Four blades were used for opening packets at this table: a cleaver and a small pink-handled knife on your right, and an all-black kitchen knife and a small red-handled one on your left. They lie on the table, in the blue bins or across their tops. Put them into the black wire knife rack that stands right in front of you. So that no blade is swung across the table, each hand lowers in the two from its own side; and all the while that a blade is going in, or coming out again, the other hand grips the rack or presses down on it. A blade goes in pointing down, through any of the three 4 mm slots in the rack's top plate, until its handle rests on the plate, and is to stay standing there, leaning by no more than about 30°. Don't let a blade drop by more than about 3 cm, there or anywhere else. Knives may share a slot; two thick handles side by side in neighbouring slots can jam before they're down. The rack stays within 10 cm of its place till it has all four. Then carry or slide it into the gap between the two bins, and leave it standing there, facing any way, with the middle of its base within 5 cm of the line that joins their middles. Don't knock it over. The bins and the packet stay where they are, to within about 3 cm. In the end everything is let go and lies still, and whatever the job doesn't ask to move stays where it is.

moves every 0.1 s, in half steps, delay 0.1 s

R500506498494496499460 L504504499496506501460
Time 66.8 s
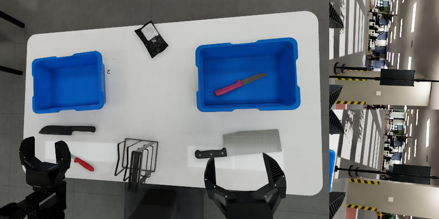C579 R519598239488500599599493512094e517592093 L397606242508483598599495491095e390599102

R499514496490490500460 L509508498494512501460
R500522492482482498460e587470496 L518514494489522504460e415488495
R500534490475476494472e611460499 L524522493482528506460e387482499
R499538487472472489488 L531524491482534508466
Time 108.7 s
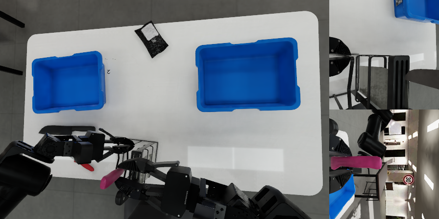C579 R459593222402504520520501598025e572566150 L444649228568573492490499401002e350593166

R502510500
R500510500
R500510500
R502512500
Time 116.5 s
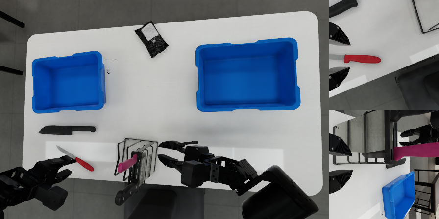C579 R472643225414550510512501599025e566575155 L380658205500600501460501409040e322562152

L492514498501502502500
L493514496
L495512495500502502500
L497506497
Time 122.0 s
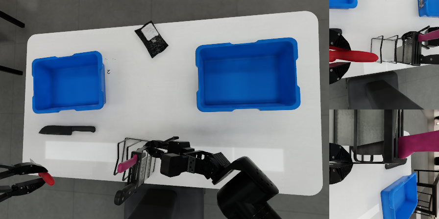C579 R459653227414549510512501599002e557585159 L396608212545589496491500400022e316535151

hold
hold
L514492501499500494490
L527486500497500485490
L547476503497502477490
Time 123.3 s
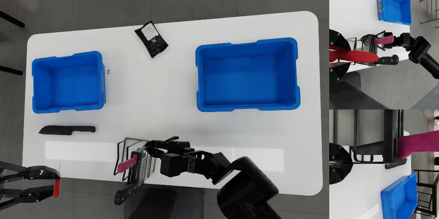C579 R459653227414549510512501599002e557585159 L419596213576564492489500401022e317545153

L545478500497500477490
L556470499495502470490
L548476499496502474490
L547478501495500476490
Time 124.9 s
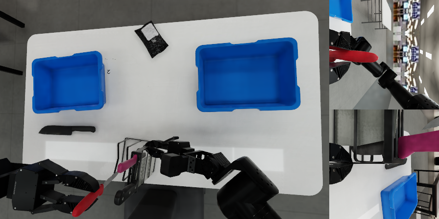C579 R459653227414549510512501599002e557585159 L450583213599511488488500401022e332578157

L515510497498500491490
L515508497497502493490
L509506498
L502504499
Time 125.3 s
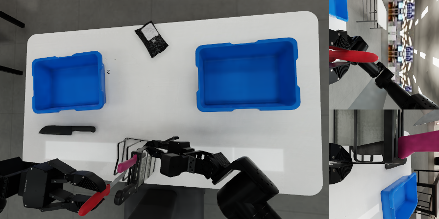C579 R459653227414549510512501599002e557585159 L452585212599506487487499401022e335582156

hold
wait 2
L500508498499500498490
L501512496
L503512497
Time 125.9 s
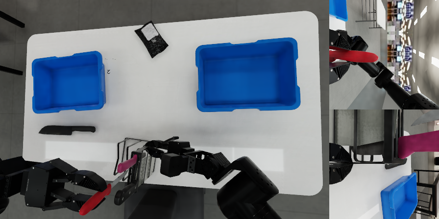C579 R459653226414549510512501599002e557585159 L452586212599505487487499401022e335583156

L502508499
L500508500
L500510500
L500512498
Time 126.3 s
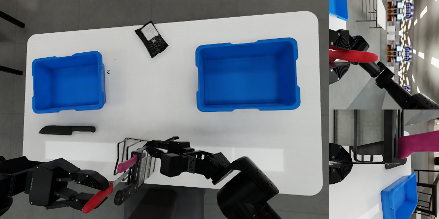C579 R459653226414549510512501599002e557585159 L453588212599505487487499401022e336584156

L500512498
L500512500
L500510500
L500510498
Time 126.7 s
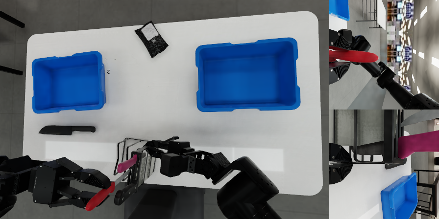C579 R459653226414549510512501599002e557585159 L453590212599505487487499401022e336585155

L500508498
L502504500
hold
hold
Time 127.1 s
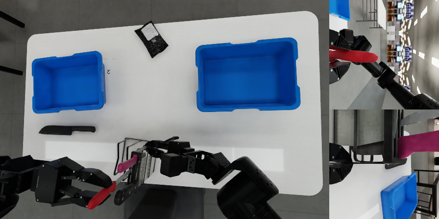C579 R459653226414549510512501599002e557585159 L453591212599504487487499401022e337585155

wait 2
L498510491
L498522483
L495544470
L493558461499498498490
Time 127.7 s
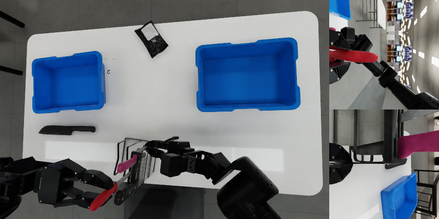C579 R459653226414549510512501599002e557585159 L453593210599504487487500401022e337585153

L494544472
L495544478
L496544481499500498490
L497548479
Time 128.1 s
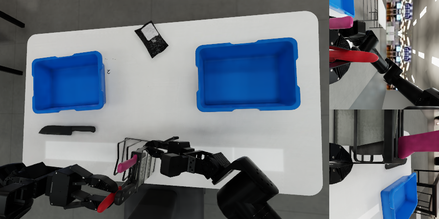C579 R459653226414549510512501599002e557585159 L451603204599503488488500401022e337587148

L498528489
L499522496
L500524498500500498490
L500526498
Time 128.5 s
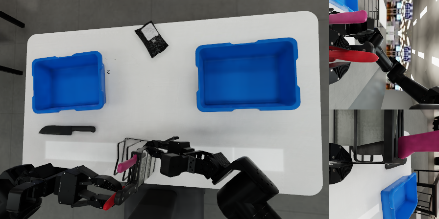C579 R459653226414549510512501599002e557585159 L451609202599502487487499401022e339589146

L500522500
L498518500499500498490
L499516498
L500516500
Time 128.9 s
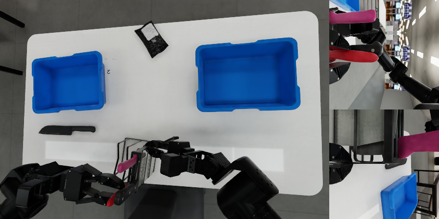C579 R459653226414549510512501599002e557585159 L451614202599501487487498401022e342591145

L500514500
L500512500
L500506500
hold
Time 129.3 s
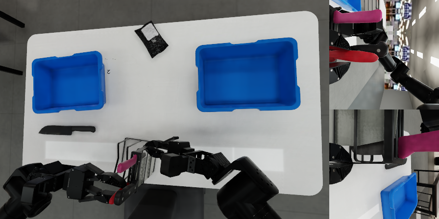C579 R459653226414549510512501599002e557585159 L451616202599501487487498401022e343592145

hold
hold
L500500500500500498514
L500500500500500498510
L500500500500500500508
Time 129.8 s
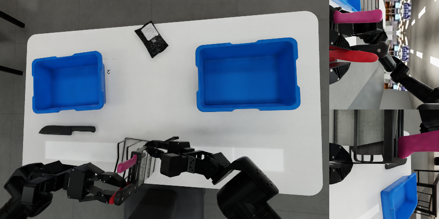C579 R459653226414549510512501599002e557585159 L451616202599500487487499401025e343593145

hold
hold
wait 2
L481500502
L462500504
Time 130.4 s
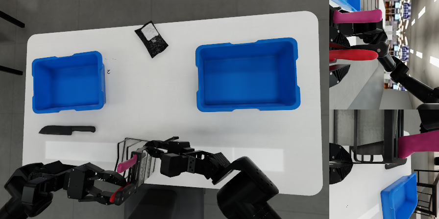C579 R459653226414549510512501599002e557585159 L450616202599500487487499401030e343592145

L442504511
L431506513501498504500
L427508516501498506500
L431516521502498517514
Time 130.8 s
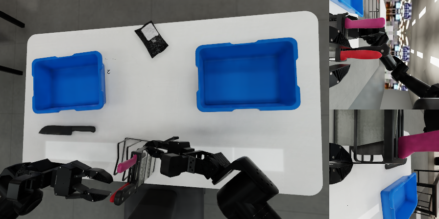C579 R459653226414549510512501599002e557585159 L437616204599502487487498401030e337587144

L436528528503496530514
L458518521505496522511
L464514521505498524500
L457524525503498531500
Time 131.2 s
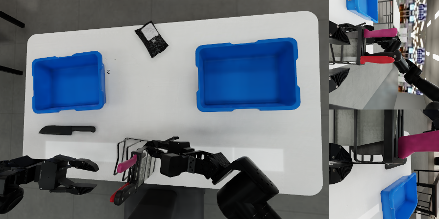C579 R459653226414549510512501599002e557585159 L428621208598518490490498401043e331581145

L445526534506496536500
L448526531506496536500
L448526531504498536500
L450526531504498536500
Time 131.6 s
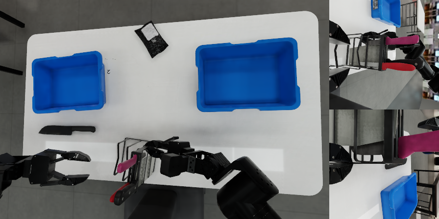C579 R459653226414549510512501599002e557585159 L417627213590542492492498400044e326572147

L449526533506496536500
L448524531506496536500
L448524531504496536500
L449524533502498535500
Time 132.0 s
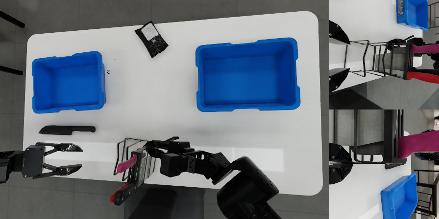C579 R459653226414549510512501599002e557585159 L406634219576565496496499400044e323566150

L450524531502498535500
L452524532504496536500
L452526530502496535500
L452524530502498535500
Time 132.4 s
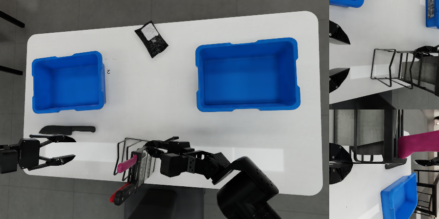C579 R459653226414549510512501599002e557585159 L395640226555583499498500400044e323564154

L456524531502498535500
L456524531500496535500
L456526531501496533500
L454526532501498533500
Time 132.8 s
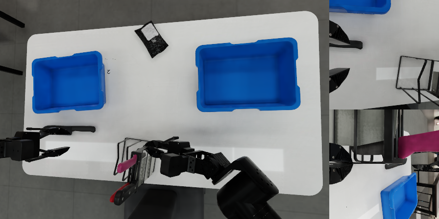C579 R459653226414549510512501599002e557585159 L383646232528596501501500400044e326568159

L452528530500496535500
L459528527501496531500
L476520517499498520500
L486522509499498512500
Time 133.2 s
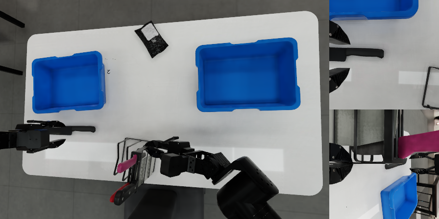C579 R459653226414549510512501599002e557585159 L374651237508600501503501400044e329571164

L492526508500500508500
L493528504
L495522505499500504500
L495518505
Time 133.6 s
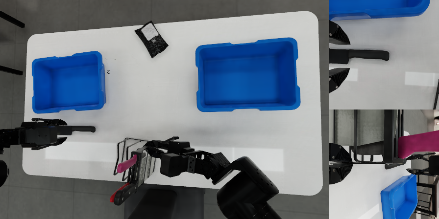C579 R459653226414549510512501599002e557585159 L372656238503600501503501400044e332573166

L499516504499500504500
L495514505
L500514502500498502500
L497514503501498502500
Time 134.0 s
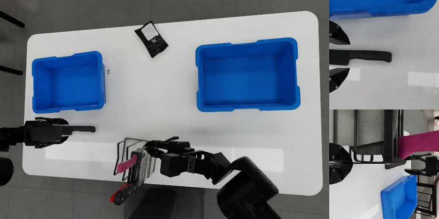C579 R459653226414549510512501599002e557585159 L371659239500600501504501400044e333575167

L500510502
L500506500
hold
hold
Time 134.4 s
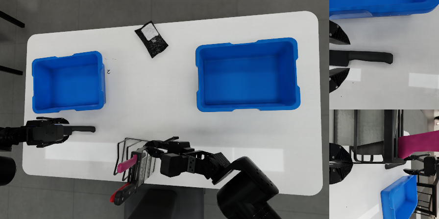C579 R459653226414549510512501599002e557585159 L371661239499600501504501400044e334576168

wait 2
L511518498498506501500
L521536497497510503500
L521552497498508501500
L511558498
L499544498
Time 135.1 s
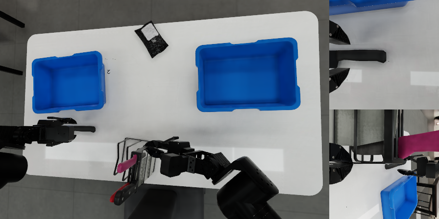C579 R459653226414549510512501599002e557585159 L374669239498600500499500400044e337579169

L499530496
L498512500
L500504498
L500500500500500502460
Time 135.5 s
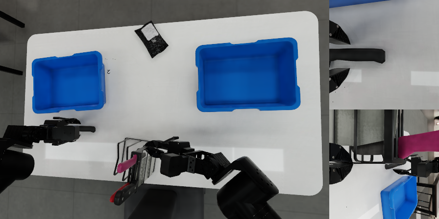C579 R459653226414549510512501599002e557585159 L374674239498600500499500400044e339581169

L500500500500500502460
L502500500500500500465
L500500500500500500474
L500500500500500500474
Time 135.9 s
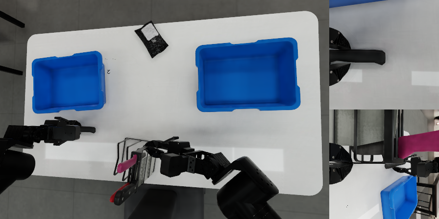C579 R459653226414549510512501599002e557585159 L374674239498600500499500400026e339581169

L500500500500500500474
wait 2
L500488500
L500476500
L499446504
L501422506
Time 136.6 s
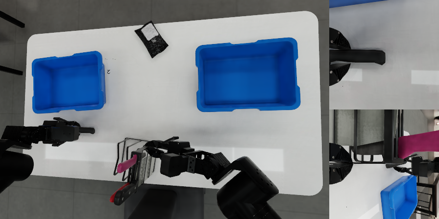C579 R459653226414549510512501599002e557585159 L374669238498600498499498400026e337579169

L502398509
L505386505
L515382497504502491490
L527386490504504484490
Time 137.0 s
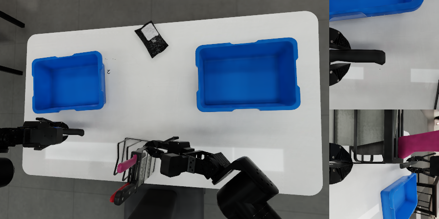C579 R459653226414549510512501599002e557585159 L375651238499600499499499400026e333573168

L537394474501504478490
L549402464501506469490
L551406458501506467490
L551408456501506467490
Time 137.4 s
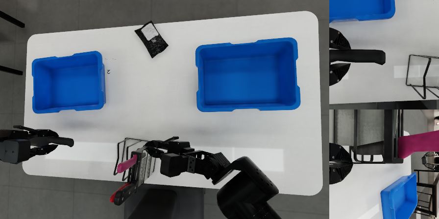C579 R459653226414549510512501599002e557585159 L384631231518598498496498400026e326565163

L554410455501508467490
L554410455501508469490
L541428464500504475490
L528448476500504482490
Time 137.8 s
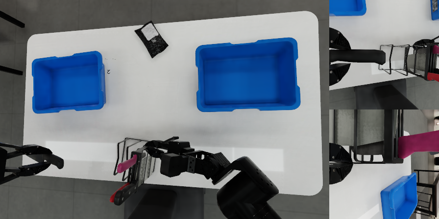C579 R459653226414549510512501599002e557585159 L395613222540592495491499400026e321557157

L513474489500502492490
L503492497
hold
hold
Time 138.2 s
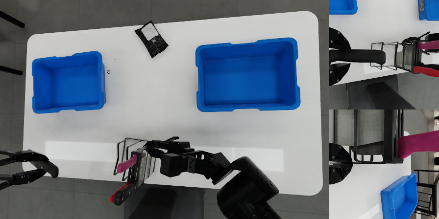C579 R459653226414549510512501599002e557585159 L397608219545589495490499401026e319554154

hold
L513488499501500494490
L523480497501500488490
L545464494501502478490
L561450492501502467490
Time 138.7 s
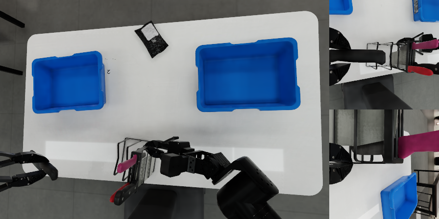C579 R459653226414549510512501599002e557585159 L402604218553585495490500401026e320556154

L568444491502502466490
L566446491502502466490
L568444491502504464490
L566444491502504464490
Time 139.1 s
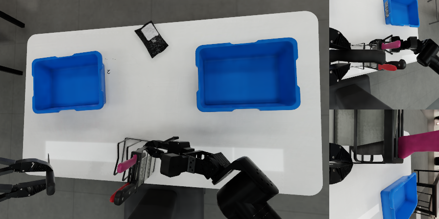C579 R459653226414549510512501599002e557585159 L416593216573568494488504401026e322562153

L568444491502502466490
L568444489502502466490
L568442489502504466490
L568442489500506463490
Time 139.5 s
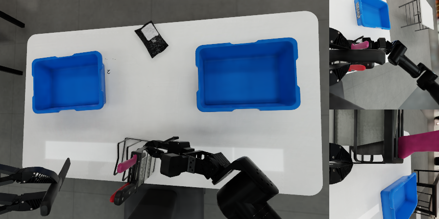C579 R459653226414549510512501599002e557585159 L430582214587548493488507401026e327573153

L568442489500506463490
L568442491500504465490
L558456491501504469490
L543470491502504476490
